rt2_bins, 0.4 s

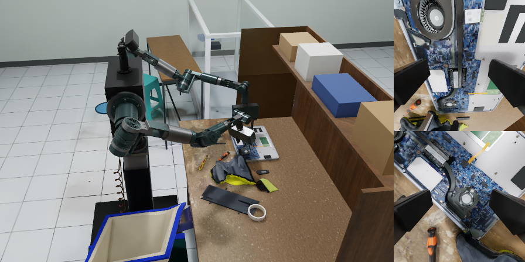R 619 53 67, 30 28 -91, 66 -75 -1, 79. L 661 213 65, 5 -10 -99, 100 -2 5, 79. Camera 112 -1552 1294, 12 82 -56, 99 -14 0

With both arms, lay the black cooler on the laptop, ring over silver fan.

0 123 128 143 128 128 128 0 123 128 145 128 127 129 1
